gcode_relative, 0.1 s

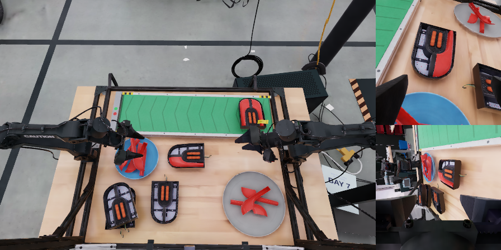R -3 -200 202, 0 86 -51, -1 -51 -86, 79. L -6 195 175, -7 -86 -51, -97 -6 24, 79. Camera -299 3 1034, 41 1 -91, 1 -100 0

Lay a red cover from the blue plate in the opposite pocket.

T1 G91 G1 X0.0 Y0.0 Z0.0 A0.0 B0.0 C0.0 S79.5
T2 G91 G1 X1.7 Y2.1 Z-4.8 A3.4 B3.8 C3.5 S79.8
